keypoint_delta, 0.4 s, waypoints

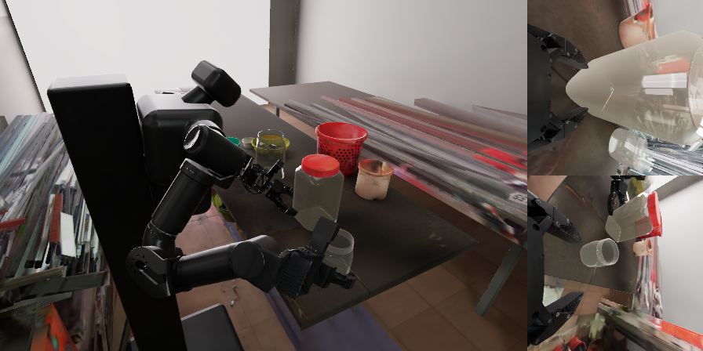R 208 623 583, 54 58 61, 74 1 -67, 103. L 164 729 998, 81 49 -30, -35 0 -94, 91. Camera 762, 1 50 87, 100 -1 0

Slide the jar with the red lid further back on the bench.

L510501495503500504498502496
